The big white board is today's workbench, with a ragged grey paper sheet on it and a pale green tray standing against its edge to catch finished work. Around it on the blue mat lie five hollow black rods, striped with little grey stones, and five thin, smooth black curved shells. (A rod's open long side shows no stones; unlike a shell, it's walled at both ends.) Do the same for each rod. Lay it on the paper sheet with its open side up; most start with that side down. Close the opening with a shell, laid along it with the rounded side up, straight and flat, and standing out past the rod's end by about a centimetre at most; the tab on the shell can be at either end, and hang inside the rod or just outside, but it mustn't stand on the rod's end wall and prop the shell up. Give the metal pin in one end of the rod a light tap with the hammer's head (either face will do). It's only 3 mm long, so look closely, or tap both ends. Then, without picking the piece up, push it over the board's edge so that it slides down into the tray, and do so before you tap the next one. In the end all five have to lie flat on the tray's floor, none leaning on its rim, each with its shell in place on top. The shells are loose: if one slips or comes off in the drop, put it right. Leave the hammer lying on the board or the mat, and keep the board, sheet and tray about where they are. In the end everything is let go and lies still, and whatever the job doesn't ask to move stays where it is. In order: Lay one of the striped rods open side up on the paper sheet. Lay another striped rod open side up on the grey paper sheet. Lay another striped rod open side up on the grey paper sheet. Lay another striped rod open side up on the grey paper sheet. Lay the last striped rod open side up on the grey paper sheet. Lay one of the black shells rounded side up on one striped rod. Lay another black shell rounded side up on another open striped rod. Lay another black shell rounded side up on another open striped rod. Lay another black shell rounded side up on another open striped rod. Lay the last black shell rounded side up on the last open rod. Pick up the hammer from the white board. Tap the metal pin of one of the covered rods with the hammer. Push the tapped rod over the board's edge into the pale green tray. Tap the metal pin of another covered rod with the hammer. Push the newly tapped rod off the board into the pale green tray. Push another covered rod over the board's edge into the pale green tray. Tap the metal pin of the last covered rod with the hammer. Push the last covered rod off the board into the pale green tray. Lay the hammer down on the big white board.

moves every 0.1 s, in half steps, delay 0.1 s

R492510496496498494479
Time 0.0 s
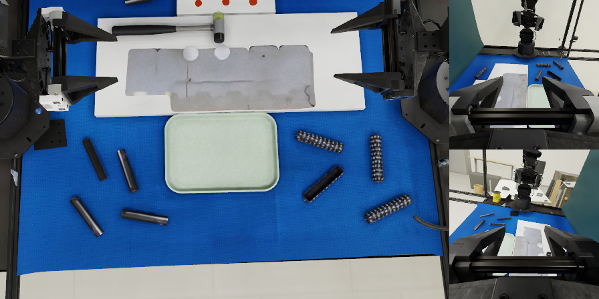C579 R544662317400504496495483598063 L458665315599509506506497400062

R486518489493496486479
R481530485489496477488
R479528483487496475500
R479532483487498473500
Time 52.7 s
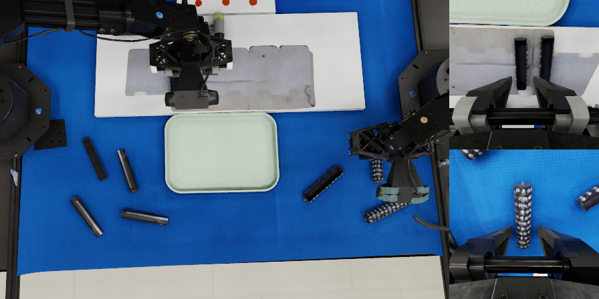C579 R580733291500600500400500501041 L485719330498600499400498495033

R510504504 L510476508500502492500
R510504504 L508484506500500494500
R512504505 L506492502
R510504504 L504494500498498496500
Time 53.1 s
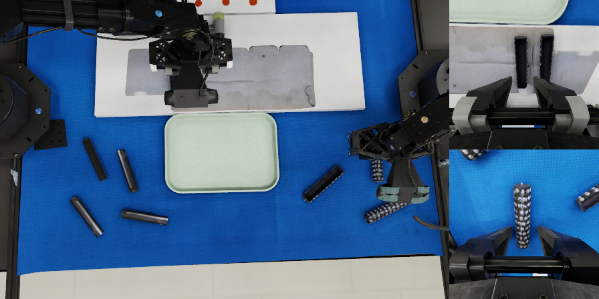C579 R580733291499600499400499501041 L485719330499600499400499495033

R510504504 L504496500
R510504504 L502496500
R512504505 L500496502
R510504504 L500496502
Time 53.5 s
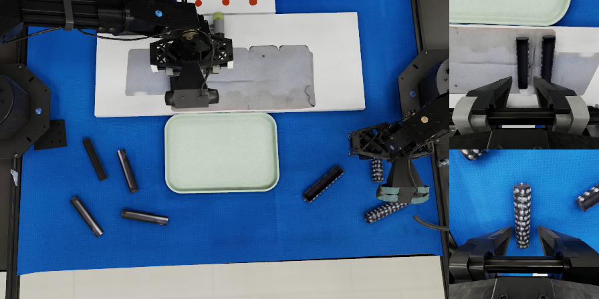C579 R580733291499600499400499501041 L486719330499600498400499495033

R510504504 L502494502
R512504505 L502494502
R512504507 L500496502
R512504507 L500496502
R512506507 L500496502
R512504507 L500494502
R510504504 L500494502
R512504507 L502494502
R512504507 L500496502
R512504507 L500496504
R512506507504500494500 L500494502
R512506507504500494500 L500496502
R512504505 L500496502
R512504505 L500496502
R512506505502498494500 L498496502
R512504505 L500494502
R512504507 L500496502
R512506507504500494500 L500494502
R512506507504500494500 L502494504
R512506507504500494500 L502494502
R512506507504500494500 L500496502
R512506507504500494500 L500496500
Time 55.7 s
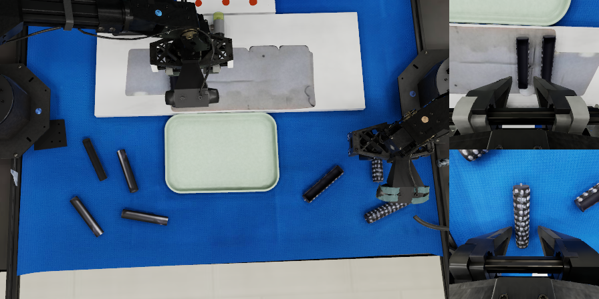C579 R579733291499600499400499501041 L486719330500600498400499494033

R512506507504498494468 L506490498502492490517
R512506507502498494468 L512484493503484482517
R514506507504498494481 L523480489503478474510
R512506507504500494491 L527482489503476470500
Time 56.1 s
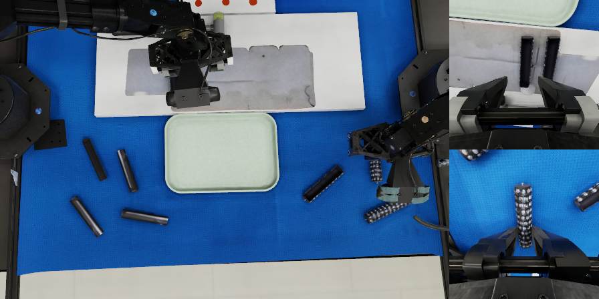C579 R579733291499600499400499501020 L487718330506600499401506487049

R512506507504500494491 L529482485502474468500
R514506507504500494491 L529482485500474468500
R514506507504500494490 L527482487498474468500
R514506507502498494490 L527482485498476468500
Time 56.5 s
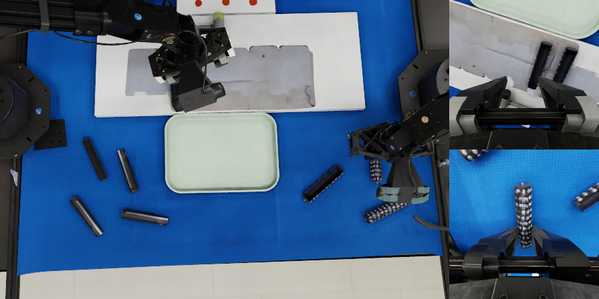C579 R579733291499600499400499501020 L491715330524597503408524470049

R504486502502500496490 L527482483496476468500
R494466500500504500490 L527482481494476468500
R480446495496510506490 L525482485492478468500
R472438495494516508490 L521484485491478470500
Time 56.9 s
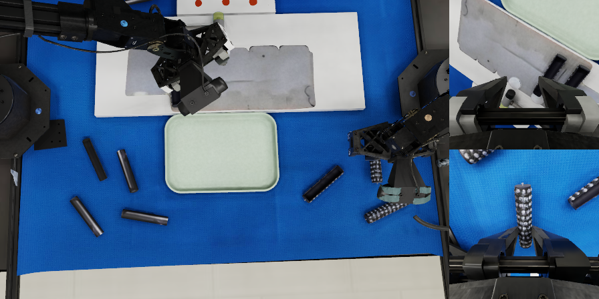C579 R578729290497600498400497502020 L495713328541591505420539454049

R476448497494514506490 L517488487493484478500
R472452497492518508490 L515488485493486478500
R460448494489522512490 L515486485491484474500
R468458494492518510490 L513486487493488478500
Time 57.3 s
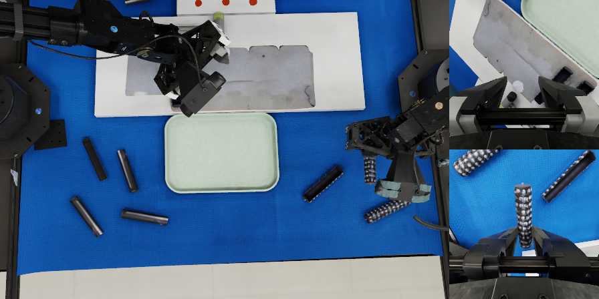C579 R573720289490599493401490510020 L497711327552585506431546444049

R462460496489520512490 L513486487491488476500
R454456496485524515490 L513484485487484471500
R464468498489518512490 L511490485489488479500
R462474498489518512490 L509488484489488477500
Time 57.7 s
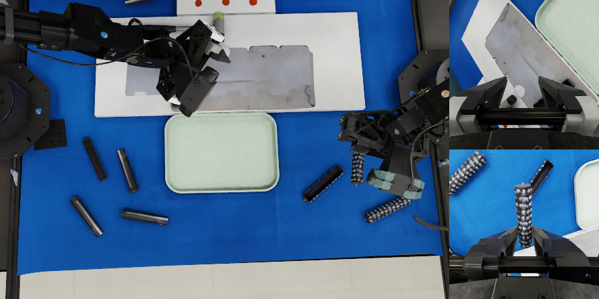C579 R565711287478597487405482524020 L499709326563577507444552435049

R454474498485522513490 L507486484485484473500
R442478501483528517490 L507480480482482467500
R438486503483530517490 L505476478478482465500
R442496505483528517490 L501476480478486465500
